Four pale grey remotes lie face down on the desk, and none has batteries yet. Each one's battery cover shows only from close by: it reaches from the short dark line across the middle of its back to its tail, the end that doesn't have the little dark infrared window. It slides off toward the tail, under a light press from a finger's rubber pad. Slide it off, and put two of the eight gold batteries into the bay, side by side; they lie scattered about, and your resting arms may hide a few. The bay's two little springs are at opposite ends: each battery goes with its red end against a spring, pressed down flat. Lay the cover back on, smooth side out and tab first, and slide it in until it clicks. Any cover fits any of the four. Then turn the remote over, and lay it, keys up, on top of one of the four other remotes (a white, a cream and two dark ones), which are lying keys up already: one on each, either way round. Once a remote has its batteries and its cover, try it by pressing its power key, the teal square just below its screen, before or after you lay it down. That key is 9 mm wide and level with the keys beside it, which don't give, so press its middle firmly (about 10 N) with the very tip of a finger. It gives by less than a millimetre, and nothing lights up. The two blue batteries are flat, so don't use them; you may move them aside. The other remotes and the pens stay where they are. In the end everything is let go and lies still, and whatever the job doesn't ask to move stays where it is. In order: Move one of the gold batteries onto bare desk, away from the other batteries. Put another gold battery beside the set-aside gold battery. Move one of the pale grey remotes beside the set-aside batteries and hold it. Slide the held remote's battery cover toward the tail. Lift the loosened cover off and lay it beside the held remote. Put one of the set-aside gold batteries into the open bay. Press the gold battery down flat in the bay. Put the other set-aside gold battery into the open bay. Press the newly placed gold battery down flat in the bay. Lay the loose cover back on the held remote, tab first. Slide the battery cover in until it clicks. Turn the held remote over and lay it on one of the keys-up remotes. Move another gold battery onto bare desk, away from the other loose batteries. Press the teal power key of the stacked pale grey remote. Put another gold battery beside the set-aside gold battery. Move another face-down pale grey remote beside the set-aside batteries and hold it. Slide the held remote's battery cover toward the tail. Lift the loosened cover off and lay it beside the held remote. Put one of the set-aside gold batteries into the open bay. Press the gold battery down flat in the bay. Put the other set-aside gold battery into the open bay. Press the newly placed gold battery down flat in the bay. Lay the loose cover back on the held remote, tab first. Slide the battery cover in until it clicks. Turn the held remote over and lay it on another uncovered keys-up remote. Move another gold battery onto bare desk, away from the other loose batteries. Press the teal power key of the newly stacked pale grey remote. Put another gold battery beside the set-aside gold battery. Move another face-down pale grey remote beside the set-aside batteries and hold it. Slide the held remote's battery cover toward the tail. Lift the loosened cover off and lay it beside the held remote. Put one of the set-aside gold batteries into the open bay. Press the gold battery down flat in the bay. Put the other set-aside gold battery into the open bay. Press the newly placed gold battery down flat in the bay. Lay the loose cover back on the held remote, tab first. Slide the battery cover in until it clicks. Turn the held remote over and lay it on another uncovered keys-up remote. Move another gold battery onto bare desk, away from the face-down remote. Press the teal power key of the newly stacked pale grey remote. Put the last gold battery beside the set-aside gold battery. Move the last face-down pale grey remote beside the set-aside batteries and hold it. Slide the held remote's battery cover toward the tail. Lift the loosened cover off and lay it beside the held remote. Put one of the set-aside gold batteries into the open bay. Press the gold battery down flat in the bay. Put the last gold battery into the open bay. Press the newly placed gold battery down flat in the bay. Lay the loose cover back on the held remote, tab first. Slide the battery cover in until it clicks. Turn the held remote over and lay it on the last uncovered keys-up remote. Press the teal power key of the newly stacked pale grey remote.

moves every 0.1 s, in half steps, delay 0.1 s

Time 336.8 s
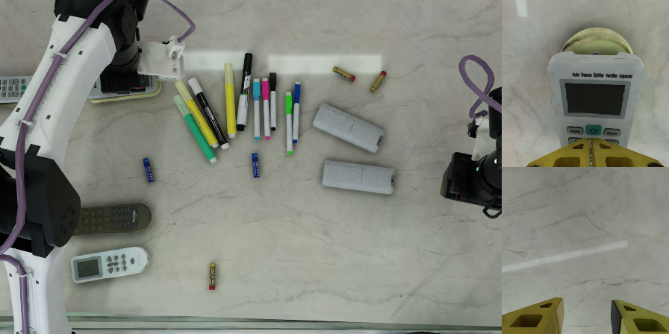C579 R587698281502600494597496477027 L444700330481598507511509401000

R635498574510484506500 L500504500
R617500569512484505500
R574502555510484506500
R546504542510486506500
